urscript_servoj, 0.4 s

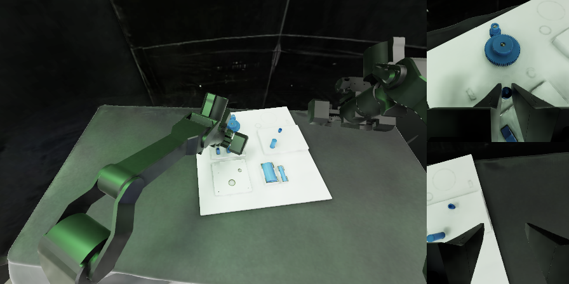R joints -7 128 125 -62 0 0, 529 -315 138, 42 -5 -91, -13 -99 0, 51. L joints -24 134 107 -22 0 0, 549 -1 47, 58 -27 -77, -42 -91 0, 10. Camera 175 -7 540, 57 6 -82, 5 -100 -4
servoj([-0.1243, 2.2424, 2.1797, -1.0755, -0.0009, 0.0052]) # right
rq_move(105) # right
servoj([-0.4239, 2.3461, 1.8619, -0.3855, 0.0054, 0.0042]) # left
rq_move(224) # left

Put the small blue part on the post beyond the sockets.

rq_move(106) # right
servoj([-0.4231, 2.3512, 1.8520, -0.3701, 0.0063, 0.0090]) # left
rq_move(255) # left
